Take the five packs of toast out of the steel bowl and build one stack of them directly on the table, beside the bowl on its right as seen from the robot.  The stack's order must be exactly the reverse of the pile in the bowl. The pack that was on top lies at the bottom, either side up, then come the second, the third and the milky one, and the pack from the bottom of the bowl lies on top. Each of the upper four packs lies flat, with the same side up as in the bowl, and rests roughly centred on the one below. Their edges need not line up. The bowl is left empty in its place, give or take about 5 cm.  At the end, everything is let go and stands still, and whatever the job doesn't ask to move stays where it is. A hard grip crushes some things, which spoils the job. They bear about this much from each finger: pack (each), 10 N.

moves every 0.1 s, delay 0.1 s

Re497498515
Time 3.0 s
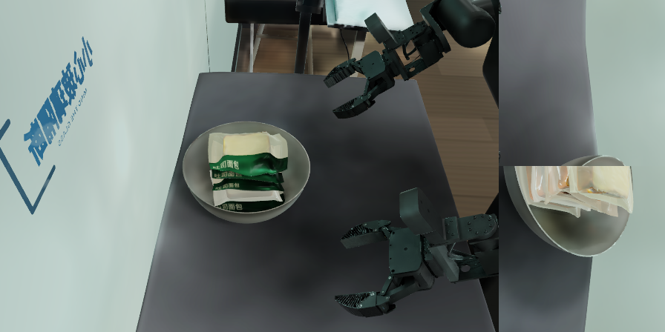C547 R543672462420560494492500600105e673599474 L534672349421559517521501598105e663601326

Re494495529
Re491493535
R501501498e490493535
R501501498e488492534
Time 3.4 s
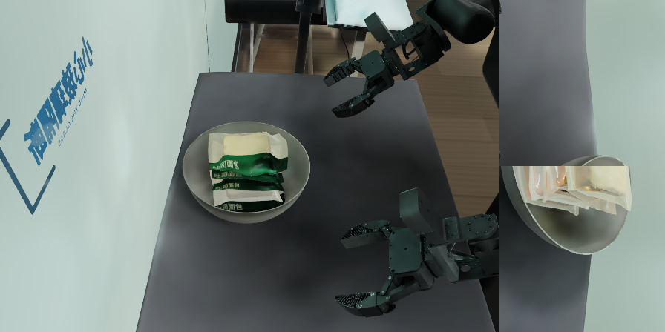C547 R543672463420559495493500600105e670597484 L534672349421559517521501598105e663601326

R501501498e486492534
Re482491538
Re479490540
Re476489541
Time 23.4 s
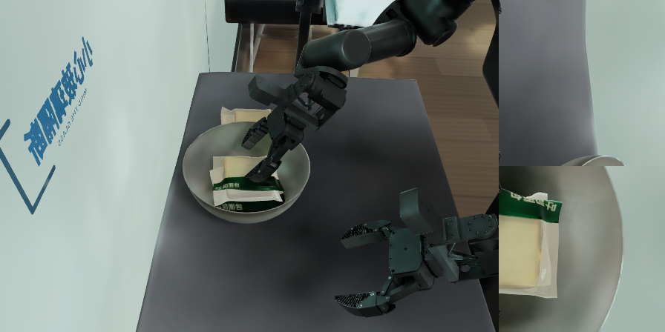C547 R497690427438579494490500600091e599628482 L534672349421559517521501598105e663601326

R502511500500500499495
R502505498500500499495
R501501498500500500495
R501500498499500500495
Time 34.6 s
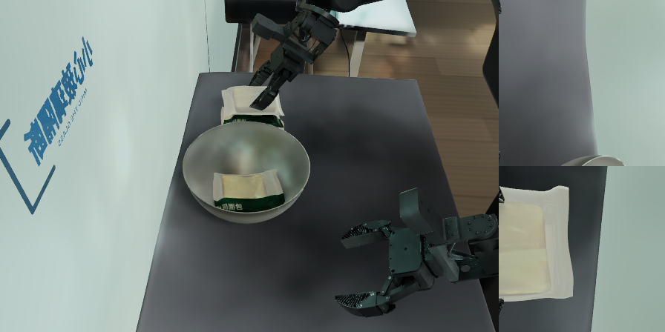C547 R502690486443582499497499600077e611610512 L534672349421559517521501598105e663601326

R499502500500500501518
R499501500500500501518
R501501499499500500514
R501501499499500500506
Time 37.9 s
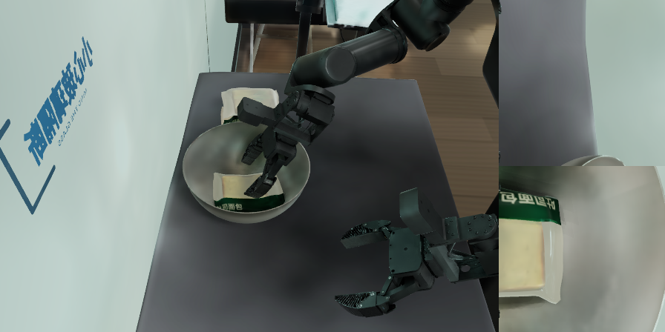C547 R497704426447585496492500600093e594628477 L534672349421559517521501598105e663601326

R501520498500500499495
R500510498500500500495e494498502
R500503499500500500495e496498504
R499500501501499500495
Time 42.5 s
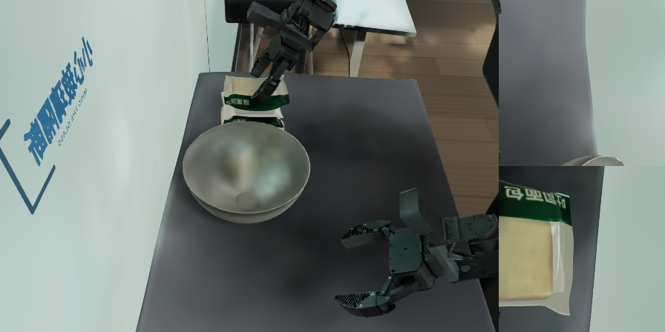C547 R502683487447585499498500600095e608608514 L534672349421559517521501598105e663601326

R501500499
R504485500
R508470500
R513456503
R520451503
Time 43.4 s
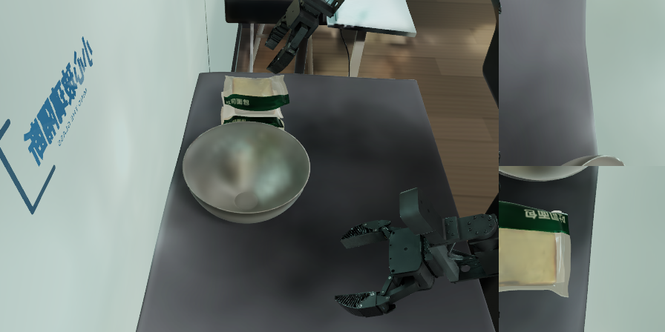C547 R511660486447585499498500600095e614599521 L534672349421559517521501598105e663601326

hold
hold
hold
hold
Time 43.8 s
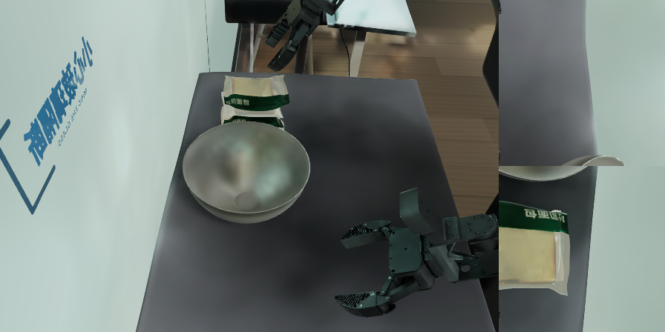C547 R511659487447585499498500600095e615599521 L534672349421559517521501598105e663601326

hold
hold
hold
hold
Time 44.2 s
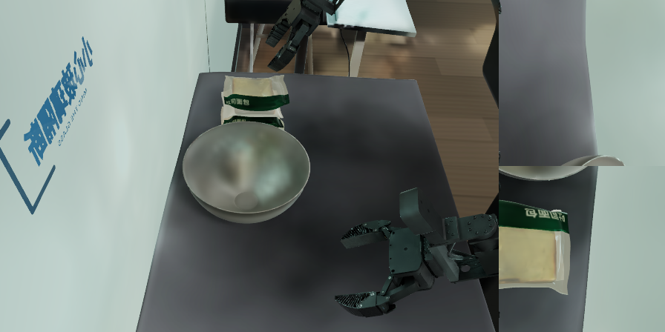C547 R511659487447585499498500600095e615599521 L534672349421559517521501598105e663601326

hold
hold
hold
hold
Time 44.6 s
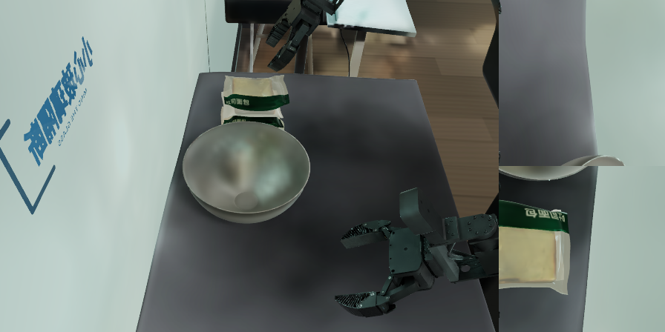C547 R511659487447585499498500600095e615599521 L534672349421559517521501598105e663601326

done
